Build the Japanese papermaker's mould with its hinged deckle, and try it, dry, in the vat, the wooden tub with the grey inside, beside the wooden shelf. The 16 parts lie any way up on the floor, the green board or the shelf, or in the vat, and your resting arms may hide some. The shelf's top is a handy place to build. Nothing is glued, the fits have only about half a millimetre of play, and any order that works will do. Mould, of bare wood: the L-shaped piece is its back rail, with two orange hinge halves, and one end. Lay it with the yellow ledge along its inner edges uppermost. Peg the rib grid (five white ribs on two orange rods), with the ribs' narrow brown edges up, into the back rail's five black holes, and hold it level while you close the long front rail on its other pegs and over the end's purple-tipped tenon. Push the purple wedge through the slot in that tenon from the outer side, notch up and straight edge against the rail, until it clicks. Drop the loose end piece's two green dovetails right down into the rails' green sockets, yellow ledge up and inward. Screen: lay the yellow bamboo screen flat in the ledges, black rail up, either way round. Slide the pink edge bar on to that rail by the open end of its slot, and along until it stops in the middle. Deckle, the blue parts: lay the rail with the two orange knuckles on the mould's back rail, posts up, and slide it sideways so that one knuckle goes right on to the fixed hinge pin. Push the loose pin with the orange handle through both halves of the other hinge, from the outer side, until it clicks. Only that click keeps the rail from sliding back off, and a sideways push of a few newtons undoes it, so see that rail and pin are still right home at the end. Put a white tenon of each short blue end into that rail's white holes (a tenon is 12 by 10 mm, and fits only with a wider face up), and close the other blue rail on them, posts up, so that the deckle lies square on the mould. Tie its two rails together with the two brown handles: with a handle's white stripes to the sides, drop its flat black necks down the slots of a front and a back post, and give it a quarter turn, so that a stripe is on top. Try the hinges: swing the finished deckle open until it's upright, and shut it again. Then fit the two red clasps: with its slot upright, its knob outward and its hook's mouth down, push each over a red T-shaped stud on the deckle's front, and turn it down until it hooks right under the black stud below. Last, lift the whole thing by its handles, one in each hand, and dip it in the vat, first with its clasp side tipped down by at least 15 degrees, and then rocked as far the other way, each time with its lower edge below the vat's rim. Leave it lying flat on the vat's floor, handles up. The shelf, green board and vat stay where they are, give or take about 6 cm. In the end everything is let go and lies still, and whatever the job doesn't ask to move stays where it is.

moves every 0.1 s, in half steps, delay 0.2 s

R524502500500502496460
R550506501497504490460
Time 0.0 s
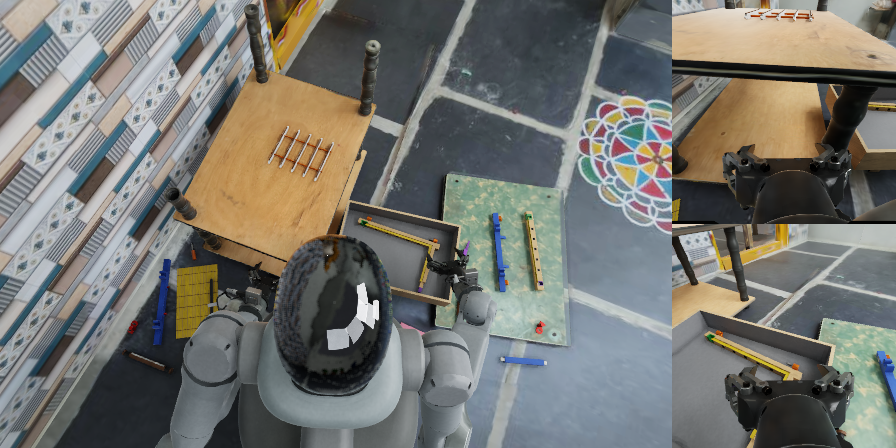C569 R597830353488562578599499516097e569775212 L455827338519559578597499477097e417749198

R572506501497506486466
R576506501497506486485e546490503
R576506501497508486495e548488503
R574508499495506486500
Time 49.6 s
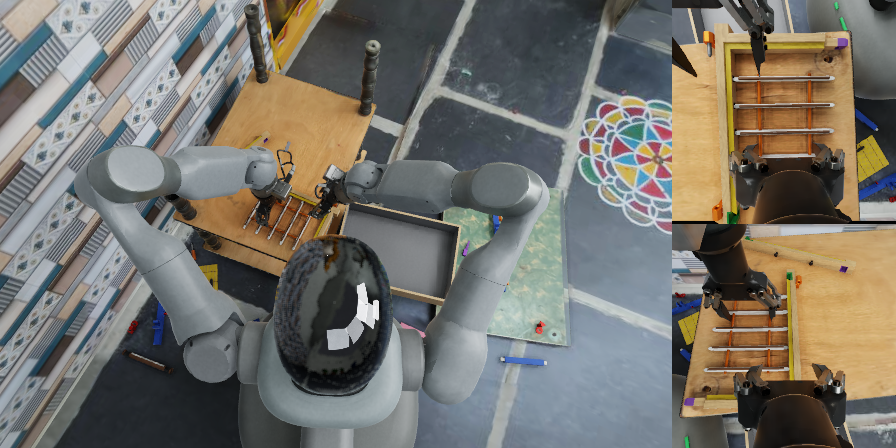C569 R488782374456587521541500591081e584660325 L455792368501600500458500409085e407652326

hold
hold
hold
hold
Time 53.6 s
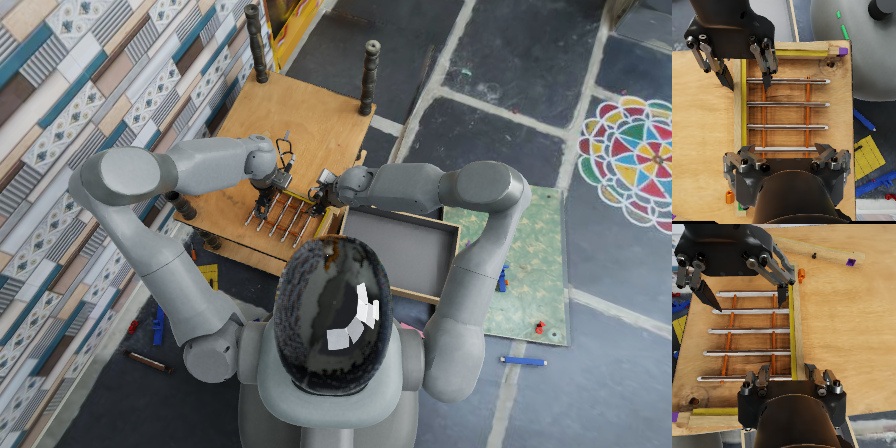C569 R483791376456587521542500591052e581668330 L455782371502600499464500407096e406649322

L453492543502462494460
L453492543502462494475
L453494541502464494487
L451498541502464494495
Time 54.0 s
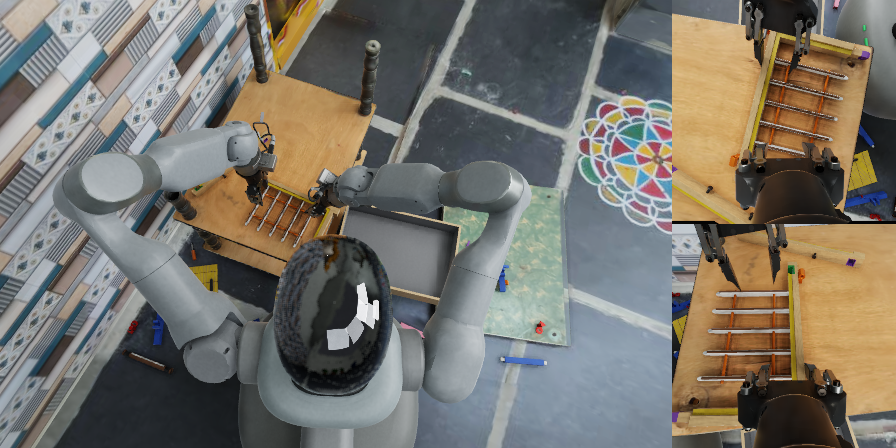C569 R483791376456587521542500591052e581668330 L447779379507600501489502401048e400650319

R500500502498500502490 L451498541502462494500
R500498500 L449498541502462494500
L449498541504464494500
L449498541504464494500e492502495
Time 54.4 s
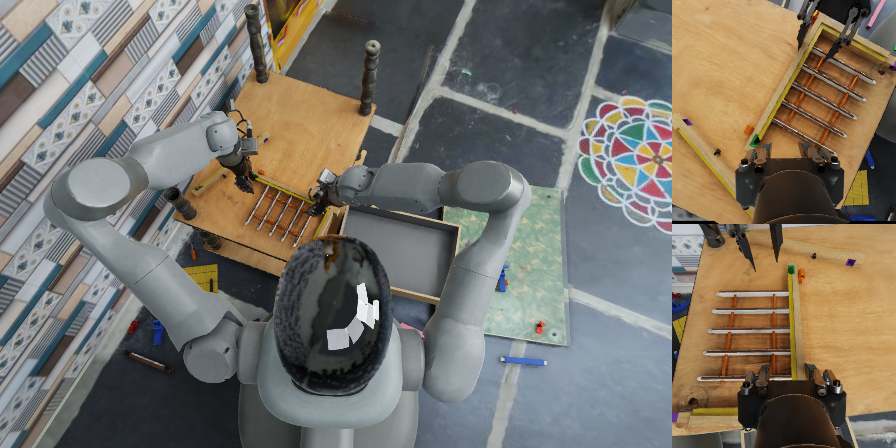C569 R484791377455587520542500591052e581668330 L438778387512599505516503401043e395653317

R498500496 L448496539501462492500e500498498
R498500496 L445494542502464494500
R498500496 L441494542502464494500
R498500496 L446496535502466494500
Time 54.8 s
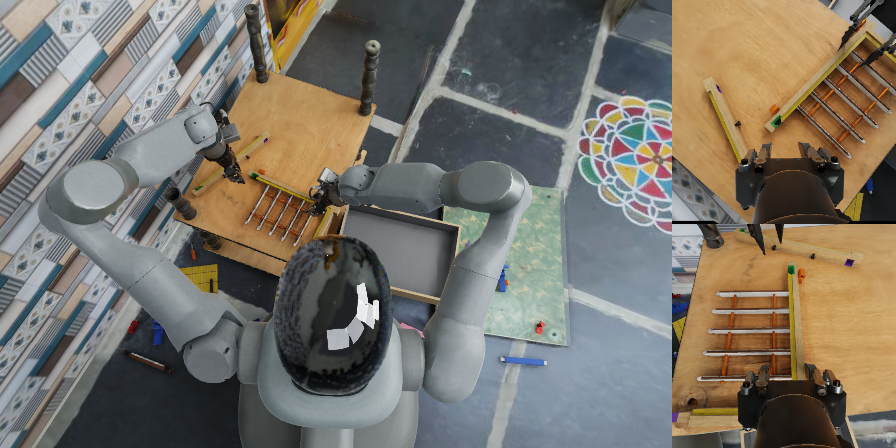C569 R484791377455587520542500591052e581668330 L430777394516598509538502408043e392655316

R498500496 L465498522502478498500e510490503
L473498518502482498500e520480507
L469496520502482498500
L465498520502482498500
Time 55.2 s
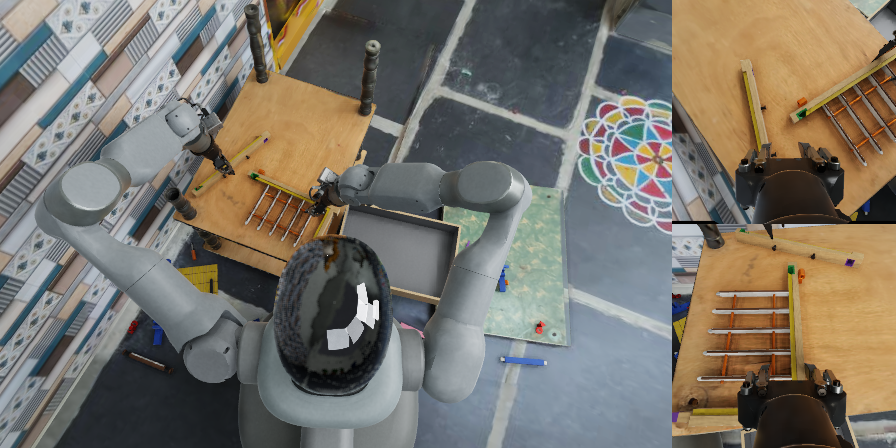C569 R484791377455587520542501591052e581668330 L422776400518597514556501417043e391656315

L475500514500486498500
L484500507500492498500e523482511
L486500507500492498500e531476512
L478498507500492502500
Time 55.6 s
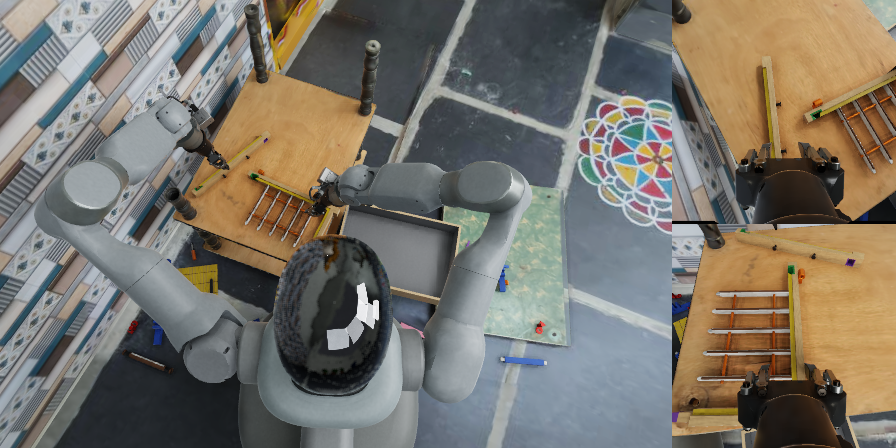C569 R483791376455587520542501591052e581668330 L417775404520597516565500424043e392655316

L478500507500492500500
L485498509500492500500
L484500507500490500500e519488509
L488502505500494500500e527484510
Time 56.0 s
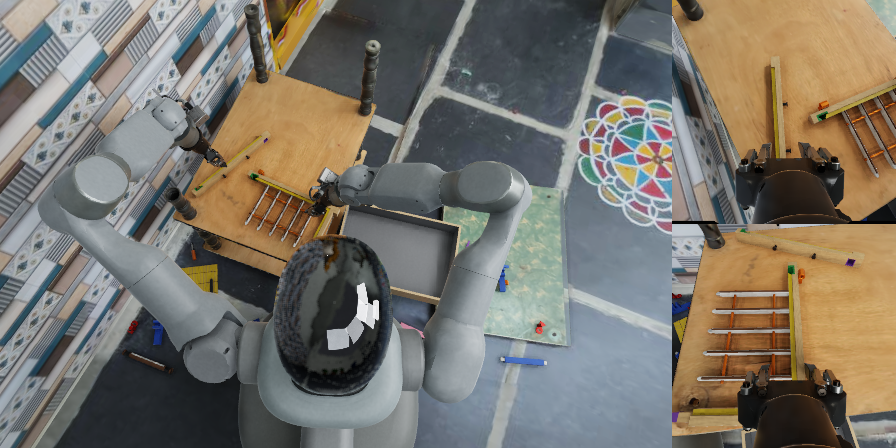C569 R483791376455587520542501591052e581668330 L414775406519597518569500428043e395652317

L488500501
L494500498
hold
hold
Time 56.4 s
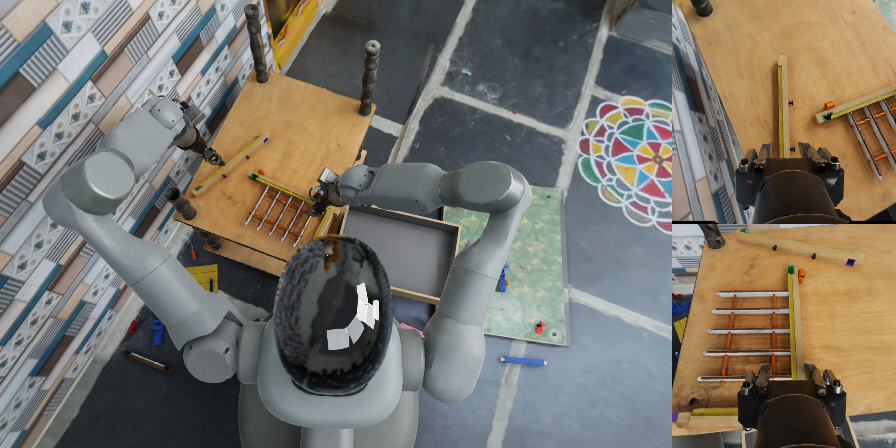C569 R483791376455587520542501591052e581668330 L413775406519596519571500430043e398652318

hold
L502518502
L506536506
L506548506
L506544508e520516527
L506538508e522512527
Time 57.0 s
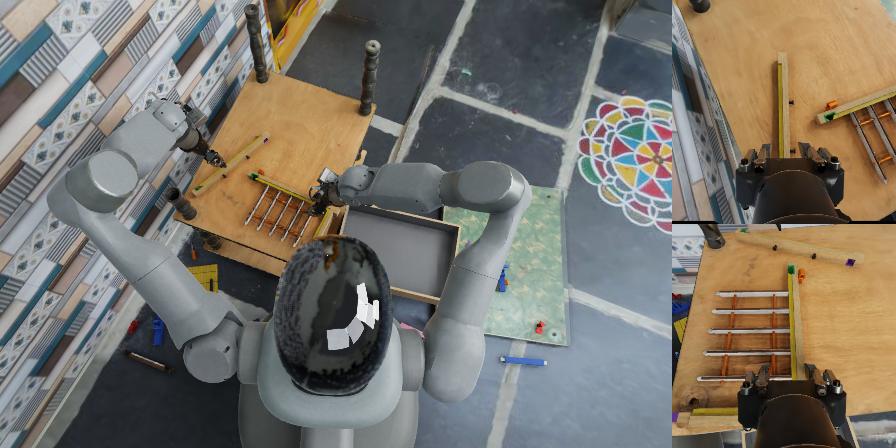C569 R483791376455587520542501591052e581668330 L414781407519597518571500430043e399654321

L500532504
L498518500
L500514502
L504516506
